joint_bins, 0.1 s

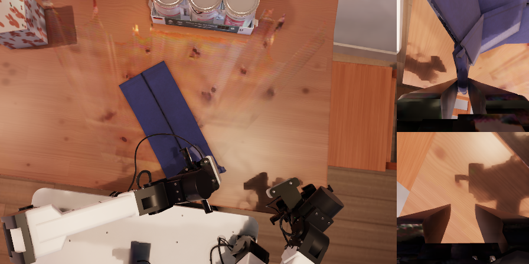R joints -30 60 43 -53 2 -71, 193 -411 101, 29 -17 -94, -62 71 -32, 32. L joints -68 115 93 -33 -1 -7, 210 -169 115, 25 -51 -83, 86 51 -6, 12. Camera 262 -119 976, 6 0 -100, 16 -99 1

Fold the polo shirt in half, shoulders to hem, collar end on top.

128 128 128 128 128 128 98 135 123 133 121 133 132 0
